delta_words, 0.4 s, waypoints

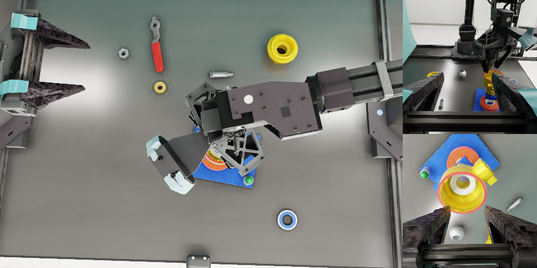R 47 627 109, 3 100 2, -60 0 80, 45. L -176 507 194, 100 -2 -4, -4 -3 -100, 62. Camera 811, 1 98 18, 100 -1 0

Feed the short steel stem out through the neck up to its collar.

R left 4 up 5 away 16 tipaway 2 cw 28 close 13 L right 0
